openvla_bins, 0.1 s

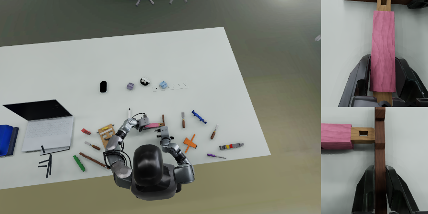R 28 171 1088, -4 -39 92, 100 -9 0, 12. L -80 135 1103, 70 20 68, 12 92 -38, 28. Camera 1083, 0 -38 -93

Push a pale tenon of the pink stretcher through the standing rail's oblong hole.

126 128 128 128 129 128 0 128 128 128 128 128 128 0
